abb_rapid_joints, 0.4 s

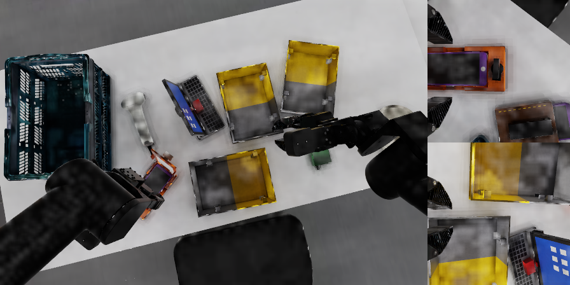R joints -24 -41 43 -94 17 25 55, 448 -167 93, 19 40 -90, 98 -3 19, 23. L joints -83 33 -117 -83 -93 -54 -5, 401 212 65, 0 0 -100, 79 62 0, 71. Camera 384 24 853, 11 -2 -99, -25 -97 -1
T_ROB_R: MoveAbsJ [-24.3,-40.8,43.4,-94.4,16.7,24.6,55.3], vmax, fine, tool0;
T_ROB_R: g_MoveTo 22.8;
T_ROB_L: MoveAbsJ [-83.3,33.3,-117.3,-82.7,-93.0,-54.4,-4.8], vmax, fine, tool0;
T_ROB_L: g_MoveTo 71.3;

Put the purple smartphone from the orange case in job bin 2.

T_ROB_R: g_MoveTo 23.1;
T_ROB_L: MoveAbsJ [-81.6,31.6,-117.8,-79.9,-94.1,-53.0,-3.6], vmax, fine, tool0;
T_ROB_L: g_MoveTo 71.4;
